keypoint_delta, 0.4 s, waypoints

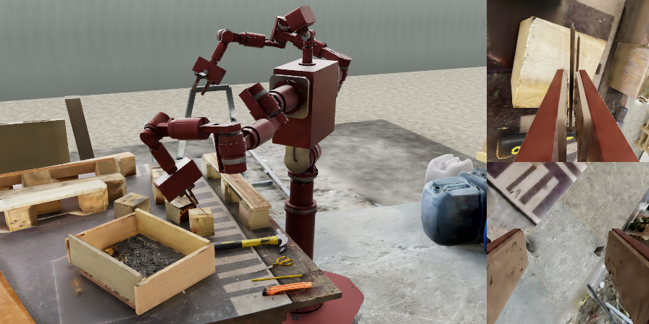R -210 508 2378, -48 85 -21, -81 -34 48, 46. L -166 711 1566, 43 87 25, 75 -50 44, 3. Base. Camera 830, 0 34 94, 100 0 0

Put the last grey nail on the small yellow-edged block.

R500500500496498501504501497 L503526498499501497506497500 B500500500
